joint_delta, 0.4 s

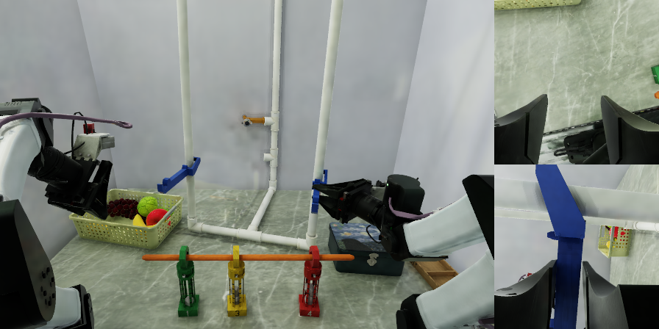R joints 1 63 14 52 -34 88, 297 -173 221, 82 58 5, 8 -3 -100, 23. L joints 27 48 64 -73 26 34, 173 332 230, 65 -16 -74, -24 -97 0, 52. Camera -321 -11 520, 94 3 -35, 3 -100 0

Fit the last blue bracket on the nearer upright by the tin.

R500501488508499504477 L500500500500500500501
